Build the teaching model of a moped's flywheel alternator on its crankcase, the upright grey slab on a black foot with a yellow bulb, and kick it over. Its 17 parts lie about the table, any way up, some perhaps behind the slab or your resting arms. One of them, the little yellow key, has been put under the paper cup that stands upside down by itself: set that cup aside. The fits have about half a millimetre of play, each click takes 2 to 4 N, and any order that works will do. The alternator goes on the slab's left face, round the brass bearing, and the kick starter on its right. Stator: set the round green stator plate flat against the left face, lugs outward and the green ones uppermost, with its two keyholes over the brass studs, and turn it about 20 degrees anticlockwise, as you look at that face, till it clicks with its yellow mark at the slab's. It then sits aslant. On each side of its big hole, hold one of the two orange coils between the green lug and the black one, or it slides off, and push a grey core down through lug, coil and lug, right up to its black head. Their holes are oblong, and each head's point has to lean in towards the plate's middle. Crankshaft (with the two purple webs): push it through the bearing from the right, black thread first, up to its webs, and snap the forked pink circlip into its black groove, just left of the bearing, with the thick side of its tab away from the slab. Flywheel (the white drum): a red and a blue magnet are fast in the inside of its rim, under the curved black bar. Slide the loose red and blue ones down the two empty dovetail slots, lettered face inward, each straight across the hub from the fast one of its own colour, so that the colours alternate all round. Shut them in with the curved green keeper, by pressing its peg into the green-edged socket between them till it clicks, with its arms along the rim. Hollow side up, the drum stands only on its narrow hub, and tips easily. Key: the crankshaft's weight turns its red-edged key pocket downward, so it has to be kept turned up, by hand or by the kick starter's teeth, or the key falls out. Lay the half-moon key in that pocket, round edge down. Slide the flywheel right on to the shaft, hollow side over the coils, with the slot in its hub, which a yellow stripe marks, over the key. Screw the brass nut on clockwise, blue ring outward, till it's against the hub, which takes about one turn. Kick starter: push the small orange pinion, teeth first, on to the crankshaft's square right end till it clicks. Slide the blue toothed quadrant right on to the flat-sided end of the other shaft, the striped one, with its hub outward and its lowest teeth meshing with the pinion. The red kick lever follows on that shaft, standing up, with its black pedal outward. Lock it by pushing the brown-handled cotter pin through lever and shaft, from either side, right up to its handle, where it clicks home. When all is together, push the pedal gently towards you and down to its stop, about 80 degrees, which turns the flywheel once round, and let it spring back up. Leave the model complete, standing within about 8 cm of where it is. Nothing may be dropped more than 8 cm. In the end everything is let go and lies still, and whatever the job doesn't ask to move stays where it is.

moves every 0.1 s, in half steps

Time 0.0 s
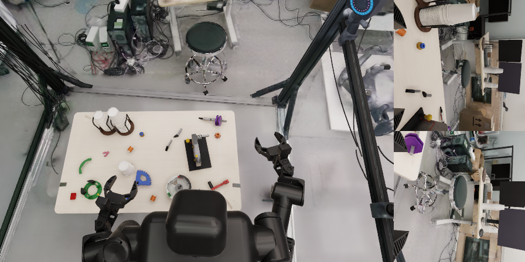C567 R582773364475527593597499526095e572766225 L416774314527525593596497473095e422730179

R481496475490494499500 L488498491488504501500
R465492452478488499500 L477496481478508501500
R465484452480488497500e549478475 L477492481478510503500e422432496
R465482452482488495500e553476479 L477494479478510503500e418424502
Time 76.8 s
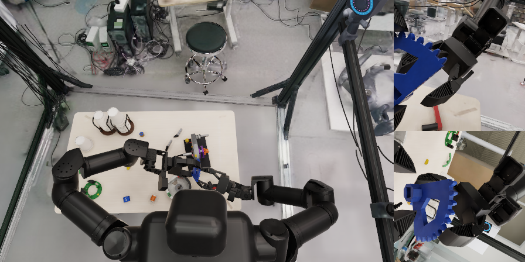C567 R497778313407501537533456583050e615729270 L501774315589544488454586479089e383705294

R490500505
R488500505
R492498506
R496498504500500500460
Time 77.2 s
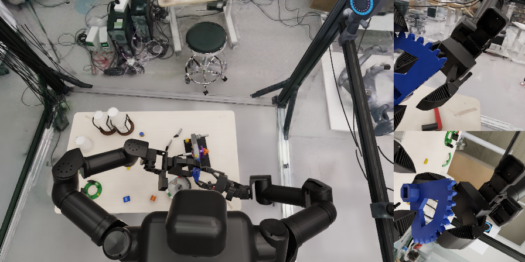C567 R495778314407501537533456583046e614730271 L501774315589544488454586479089e383705294

R498500502500500500460
R500500502500500500460
R500500500500500500476
R498500500500500500476
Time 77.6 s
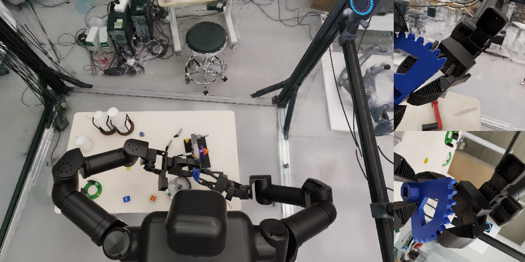C567 R495779314407501538533456583026e614730271 L501774315589544488454586479089e383705294

R498500500500500500476
hold
R500500500
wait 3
L500500500500500500514
L500500500500500500505
hold
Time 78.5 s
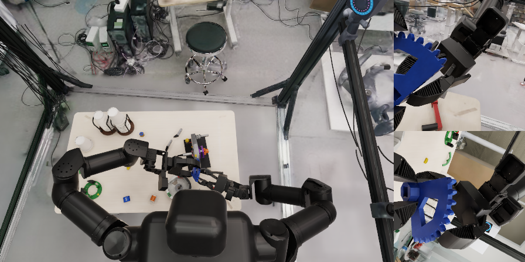C567 R495778314407501538533456583026e614730271 L501774315589544488454586479092e383705294

hold
hold
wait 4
L486494501
L472486504
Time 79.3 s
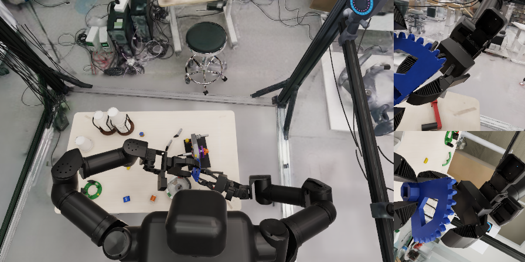C567 R495778314407501538533456583026e614730271 L500773315589544487454586479093e382704293

L455478510496498500500
L447474511492494500500
L441472515482488501460
L439472515474484501460
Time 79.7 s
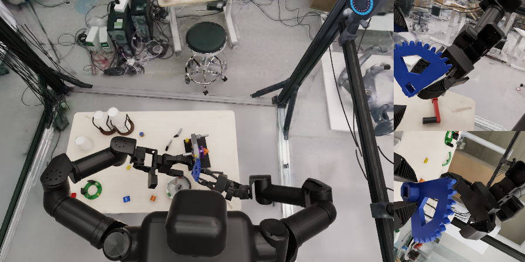C567 R495778314407501538533456583026e614730271 L490767317590543488456584468081e377702287

L441476519470482500460
L441480517466482500462
L443486519466484498477
L443492521466482498486
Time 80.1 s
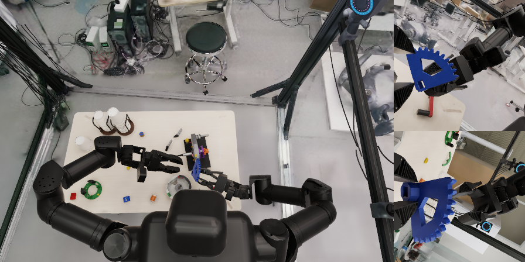C567 R495778314407501538533456583026e614730271 L478763320591539488462573444037e373701281

L445498521466482500495
L447502519466484500500
L451506521466484498500
L451510521466484498500
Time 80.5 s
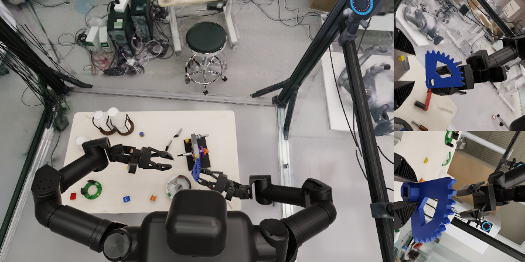C567 R495778314407501538533456583026e614730271 L469762324593535489470557423035e372702278

L453516519464484500500
L457520520464484500500
L461524520464486500500
L463526520464486498500
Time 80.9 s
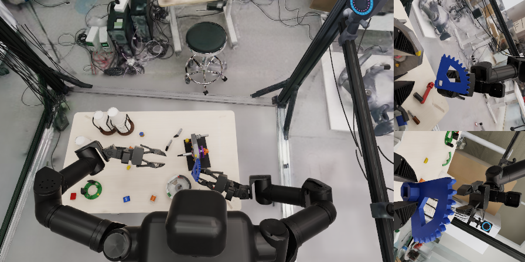C567 R495778314407501538533456583026e614730271 L460765328595531491479535409035e372703278

L467528520464486498500
L469532520464486500500
L475534521464488500500
L479534519464488498500
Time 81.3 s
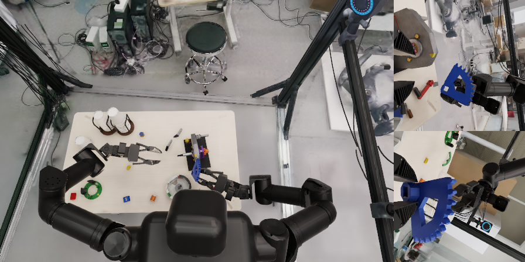C567 R495778314407501538533456583026e614730271 L455770333596527492489510401035e373705280

L483536517462488498500
L485538517462488498500
L491538518462490498500
L493540516462490500500
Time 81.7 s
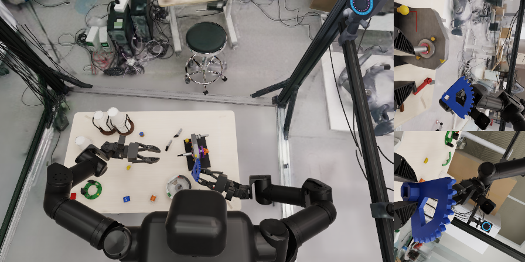C567 R495778314407501538533456583026e614730271 L453777337597523493497483401035e376708284

L499540516464490500500
L503538514464490498500
L509538513462492496500
L513538513462492496500
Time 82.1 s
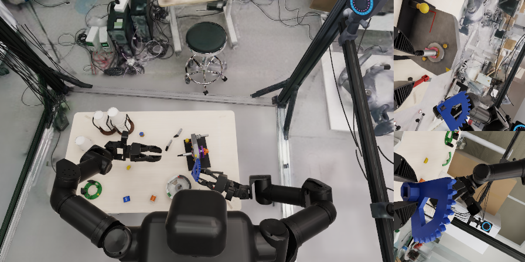C567 R495778314407501538533456583026e614730271 L454784340598519494503457410035e380711288

L519536513464492498500
L523534511464492498500
L530532510462492498500
L534532508462494496500
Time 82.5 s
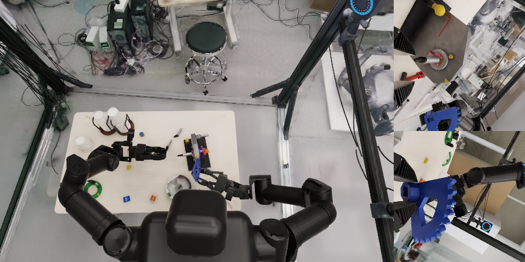C567 R495778314407501538533456583026e614730271 L459790343599515495506434425035e385715293

L538526504466494496500
L538524502470494498500
L530518502476496499500
L526514501482498499500
